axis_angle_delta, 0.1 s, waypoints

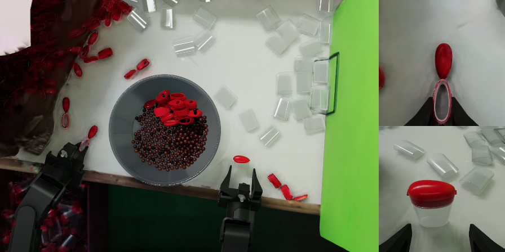R 515 -154 36, 89 -15 -43, -15 -99 3, 56. L 582 258 13, 64 -38 -67, -52 -85 -1, 18. Camera 563 -22 1298, 6 0 -100, -2 -100 0

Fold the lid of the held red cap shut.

right position: -2.0 0.9 2.5; rotation: 0.16 -0.97 0.17 2.7; gripper: 5.5
left position: -0.6 0.7 2.1; rotation: -0.55 0.68 -0.49 0.5; gripper: 1.2
